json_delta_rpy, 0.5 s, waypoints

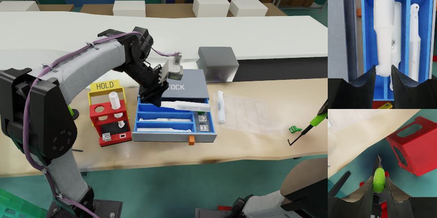R 222 -393 312, 44 -21 -87, -45 -89 -1, 17. L 332 28 184, 3 -65 -76, -100 -6 1, 23. Camera -69 -6 628, 64 3 -77, 7 -100 2

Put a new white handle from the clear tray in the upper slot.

{"right": {"position": {"x": 0.0, "y": -0.5, "z": -0.1}, "rotation": {"roll": -0.1, "pitch": 0.1, "yaw": 0.0}, "grip": 0.00}, "left": {"position": {"x": 11.9, "y": 53.6, "z": 1.5}, "rotation": {"roll": -1.8, "pitch": -1.4, "yaw": -1.1}, "grip": 0.00}}
